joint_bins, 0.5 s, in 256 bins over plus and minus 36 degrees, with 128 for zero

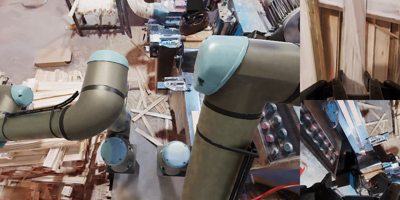R joints -96 -54 -77 -110 82 14, 200 -336 620, 46 -19 -87, 37 93 0, 88. L joints 1 -85 -115 -71 90 -7, 133 571 193, 0 -1 -100, -99 -14 0, 42. Camera -135 -38 976, 46 3 -89, 5 -100 -1

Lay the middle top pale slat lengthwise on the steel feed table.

128 128 128 128 128 128 255 127 133 142 108 128 127 6
